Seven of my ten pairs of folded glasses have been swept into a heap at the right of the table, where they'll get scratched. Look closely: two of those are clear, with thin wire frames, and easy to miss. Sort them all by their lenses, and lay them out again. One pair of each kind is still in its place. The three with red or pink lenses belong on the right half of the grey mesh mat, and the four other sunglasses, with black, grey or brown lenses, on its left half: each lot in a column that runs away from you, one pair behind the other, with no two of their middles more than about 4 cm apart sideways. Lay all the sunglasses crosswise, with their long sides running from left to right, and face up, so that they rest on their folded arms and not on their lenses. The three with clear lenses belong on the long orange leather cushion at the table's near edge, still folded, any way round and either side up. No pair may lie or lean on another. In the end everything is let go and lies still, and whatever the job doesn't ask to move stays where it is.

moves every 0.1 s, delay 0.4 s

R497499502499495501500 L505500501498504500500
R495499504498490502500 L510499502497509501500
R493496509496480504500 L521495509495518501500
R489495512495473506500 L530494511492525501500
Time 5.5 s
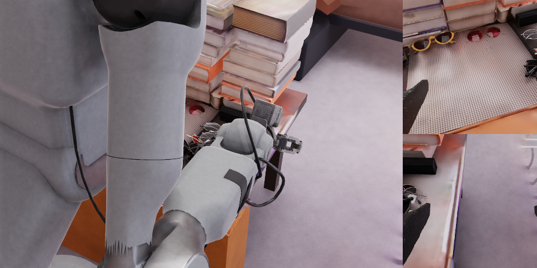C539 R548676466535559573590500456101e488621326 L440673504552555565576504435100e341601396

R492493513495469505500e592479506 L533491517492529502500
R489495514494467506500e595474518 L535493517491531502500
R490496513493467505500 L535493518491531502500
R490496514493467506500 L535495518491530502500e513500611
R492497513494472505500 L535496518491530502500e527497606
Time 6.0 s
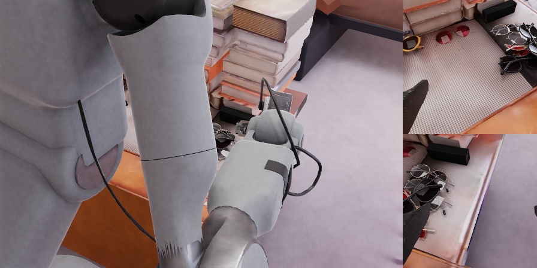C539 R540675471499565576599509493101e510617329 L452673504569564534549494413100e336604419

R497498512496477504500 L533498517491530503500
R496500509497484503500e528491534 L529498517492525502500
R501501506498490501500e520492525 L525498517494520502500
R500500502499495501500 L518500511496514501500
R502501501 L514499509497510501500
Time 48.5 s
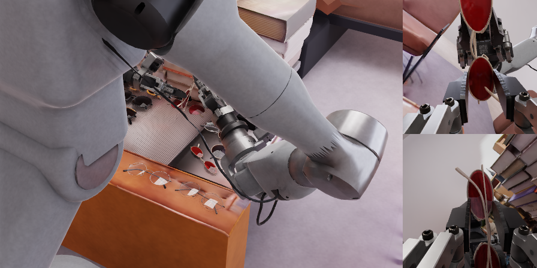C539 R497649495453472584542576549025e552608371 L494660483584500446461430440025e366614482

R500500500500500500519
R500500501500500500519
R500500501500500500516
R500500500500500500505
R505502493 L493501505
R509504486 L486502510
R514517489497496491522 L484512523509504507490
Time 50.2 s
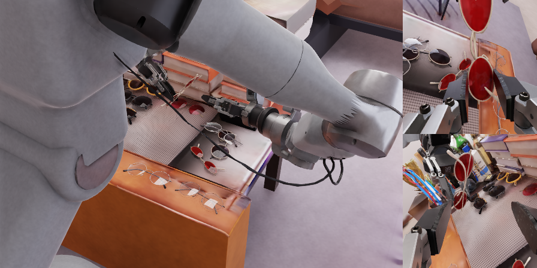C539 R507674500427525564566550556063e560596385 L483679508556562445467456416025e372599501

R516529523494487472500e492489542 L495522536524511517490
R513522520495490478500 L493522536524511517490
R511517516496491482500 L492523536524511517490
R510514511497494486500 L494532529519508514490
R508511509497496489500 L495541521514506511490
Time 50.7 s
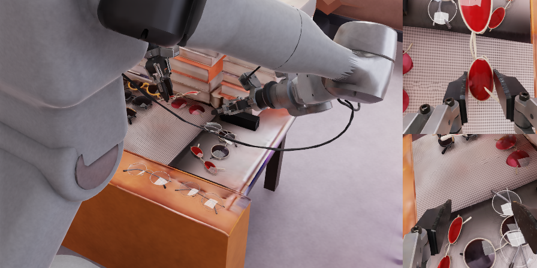C539 R515691510438567540569523569063e560588404 L478692527523593473460484410025e384592509

R505506504498498495500 L494541511507502506490
R503501502 L495537503502500503490
R503500499 L496525502
L498515501
L498506502500499500516
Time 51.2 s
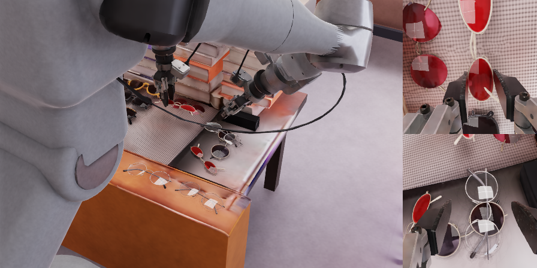C539 R518697516450581530565512575063e557585416 L477708539501600500449501414025e397592511

L499503501500500500516
L500501500500500500513
hold
hold
hold
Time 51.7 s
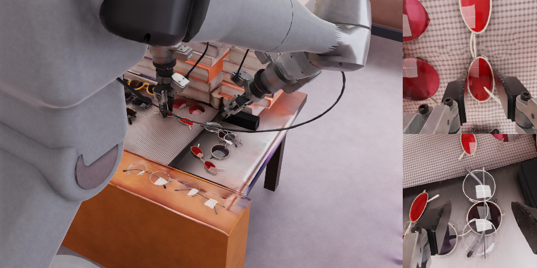C539 R519697515450581530565512575063e556585417 L476715539500600501449501414036e401596509

R496506503 L500491500
R492513506 L499482500
R484525509 L501465501
R481533511 L502455501
R483532510 L504461501
R488528507 L503474500
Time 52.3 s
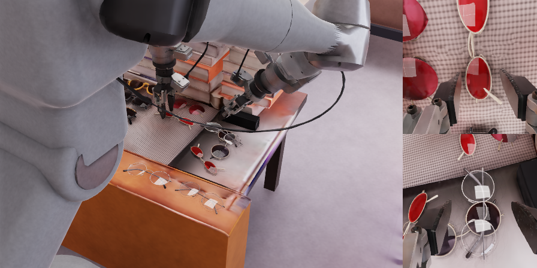C539 R517699517450581530565512575063e554587419 L475713539500600500450500413039e400594509

R495519504 L501488499
R497513502 L501495501
R499507501499500500472
R499504500499500500472
R500502499500500500479
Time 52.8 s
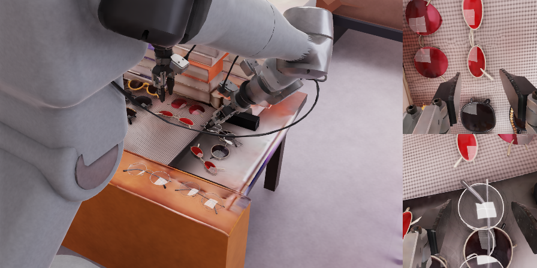C539 R509711522450581530565512575063e544594426 L476698539500600501450501414039e395588513

R500502499500500500489
R500494499500500500489
R500487499500500500489
R500471501
R499461502e524484484
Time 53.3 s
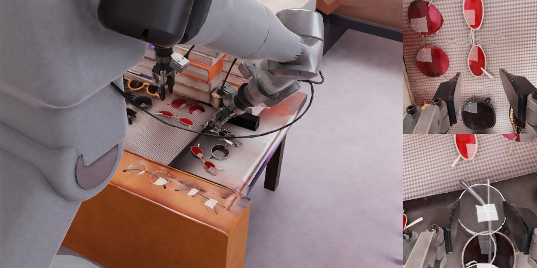C539 R509712522450581530565512575046e543595427 L476698539500600501450501414039e395588513

R497465503e518488486
R495475504
R496488502
R500495502
hold
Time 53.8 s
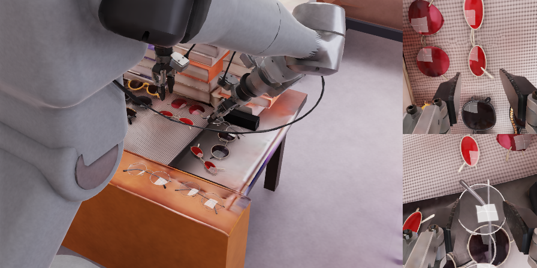C539 R510701521450581530565513575046e549591423 L476698539500600501450501414039e395588513

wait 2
L497494497497498497500
L494488495494497494500
R491500498 L486474492488493488500
R481500495500499499490 L482463486484490483500
R459501489500497498490 L477456488482488480500
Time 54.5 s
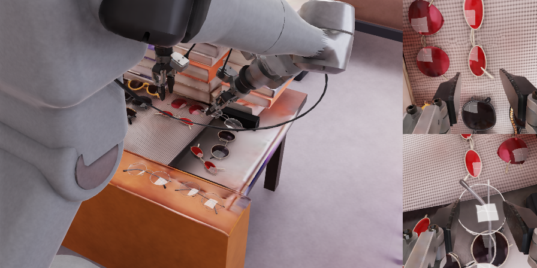C539 R509698522449581530565513575046e552589421 L476697539502600499450500413039e391587512

R445502485501496498490 L478454484480488479500
R432502480501494499490 L477454485480488480500
R430503479500494498490 L476455485481488480500
R428502479500495498490 L479463487484490483500
R425501479501494499490e485519503 L481472490487492487500
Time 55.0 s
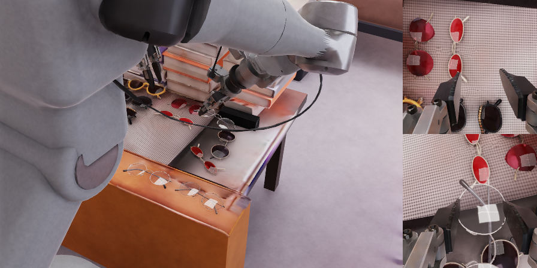C539 R498698520452582530564509576046e552590420 L467679532533591473464486408039e369584508

R426502478501494499490e482520504 L488481492491495491500
R427501480501495499490 L490488495494496494500
R427500481501495499490 L496494496497498497500
R429502480500495498490 L498499498
R430502479500495498490
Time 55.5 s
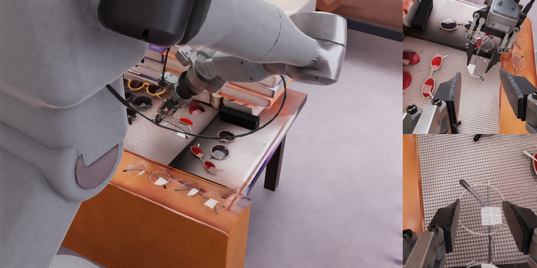C539 R466700511454585528559505581046e546596422 L458661527561568460472470409039e350580500

R429501479501494498490
R441515481500495499490e466513516
R450527484500496499490e465513514
R478537491
R492537495
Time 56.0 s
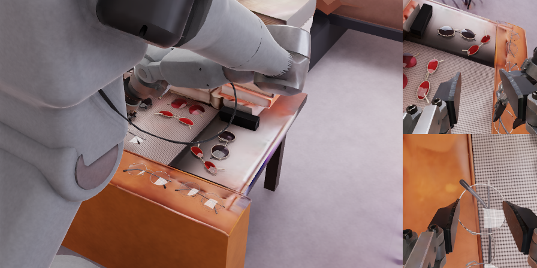C539 R433700503457586526553501585046e534604427 L457659526564565459473469409039e348579498

R503529498
R501519498
R498508498500500501515
R497503498500500501515
R498502497499500500513
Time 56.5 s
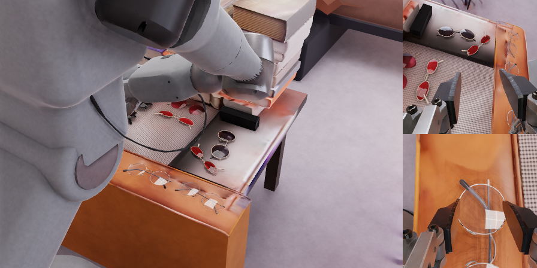C539 R421714500457587525550500587046e522609431 L457659526564565459473469409039e348579498

R499502498
R498501498
R498500498
R498500498
R498500499
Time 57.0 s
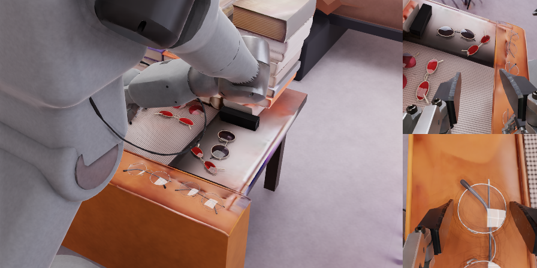C539 R421716500457587525550500586060e521610431 L457659526563565459473469409039e348579498

hold
hold
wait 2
R504494498
R507487496
R509468498
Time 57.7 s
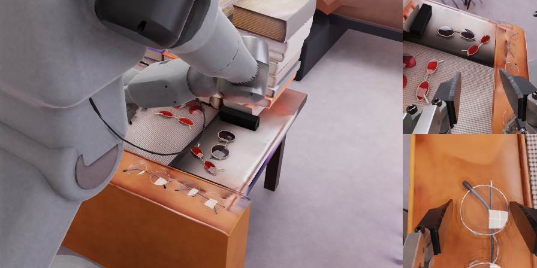C539 R420715499456587525550501587060e522610431 L457659526563565459473469409039e348579498

R509452499
R525452498502503503500
R542460494502505505500
R559474491501507505500e554474470
R558477491501508506500e550470469
R562482491501508504500
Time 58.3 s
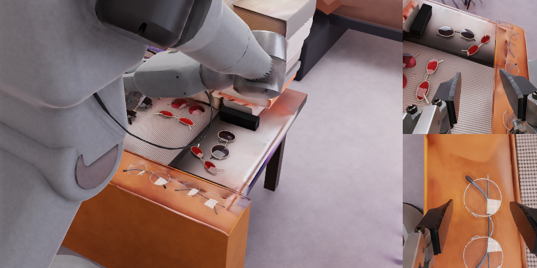C539 R426701496456586525552502586060e532605426 L457659526563565459473469409039e348579498

R561483489501508505500
R559481490501508506500 L505505496503503502500
R561482491501508505500 L511510492506507503500
R561481492501508505500 L526518481511514506500
R562482491501508505500 L534527475516518509500
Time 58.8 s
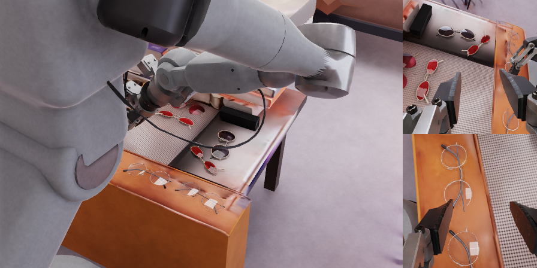C539 R456692491452582531563507577060e555593409 L457659526563565459473469409039e349580499

R563482492501508505500 L544529467518523510500
R563482492501509505500 L544531466519524511500
R565483493501509504500 L546531466520524511500
R566484492501509504500 L544533466520524512500
R565483494501509504500e502487463 L543533466520524512500
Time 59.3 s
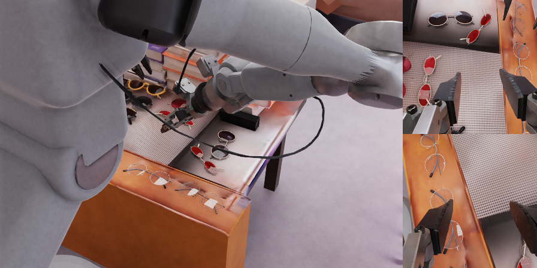C539 R487684485449577538572514568060e567582387 L468672518543582463454484412039e361584504

R564484493501509504500e500490466 L541533467519524512500
R552488495501507503500 L533529474516519510500
R543492495501506502500 L526524480513515509500
R531492497501504502500 L516518489510511507500
R528493498501504502500 L512512492507508505500e530505493
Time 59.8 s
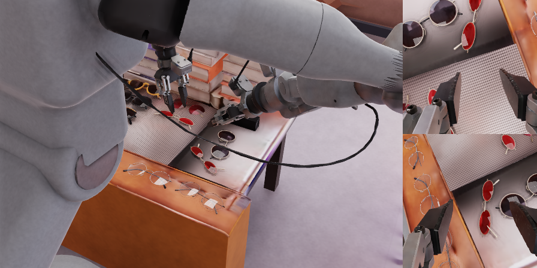C539 R517676480448572546579520557060e571574370 L491689502512598485423499436039e391590511

R516495501 L504507499504503503500e512504495
R508498501 L501503499
R501498501 L498501502
R501498501 L498501502
R501498501 L498501502
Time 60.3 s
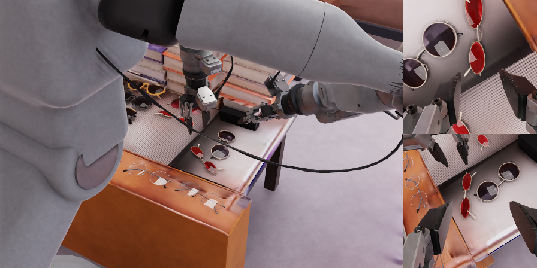C539 R532673478449570550583524551060e571571363 L500696494501600500413500451039e413592509

L499501502
L499500501
hold
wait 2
L500507500
L500515500
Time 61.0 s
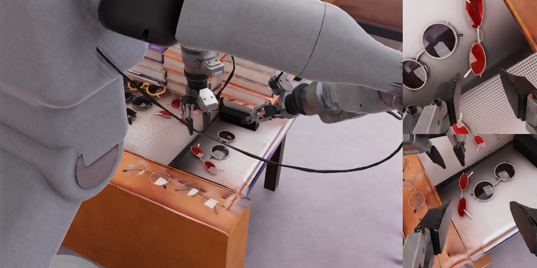C539 R532673478449569551583523551060e571571363 L500697495500600500413500450039e414594508

L498528499
L498536499499500500500
L497527499
L498521500
L501519500
L500516499e501513490
L499511499e499511492
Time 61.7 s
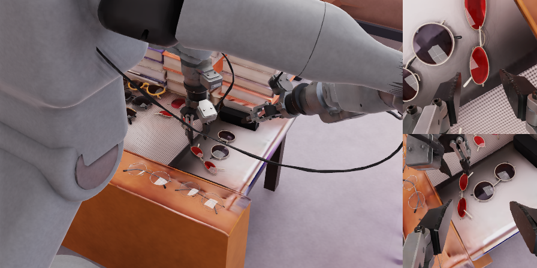C539 R532672478449569551583523551060e571571363 L499708495500600499413500450039e415598506

L501507498
L501506499
L502504500500500500470
L502502499499500500470
L502500499500500500479
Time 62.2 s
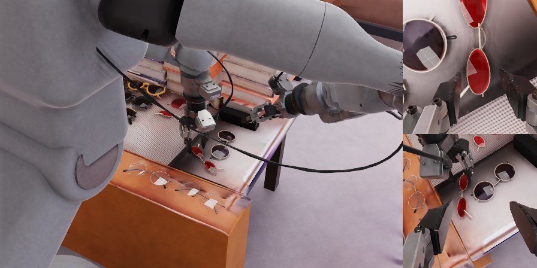C539 R532672478449569551583523551060e571571363 L499714495500600499413500450039e416602503

L501500499500500500487
L501492499500500500487
L501484499500501500487e494500502
L502470501e490494506
L503462499
